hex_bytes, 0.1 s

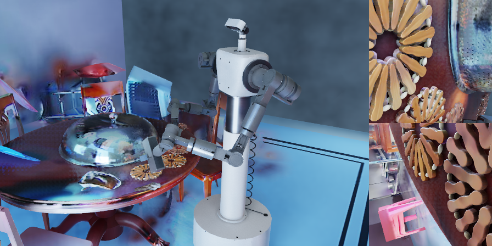R -61 809 1955, 0 47 -88, -1 88 47, 94. L -203 783 1578, -40 59 70, -29 -81 51, 94. Camera 882, 0 34 94, 100 0 0

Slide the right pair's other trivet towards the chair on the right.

80E80D847800800800000800800800800800800000
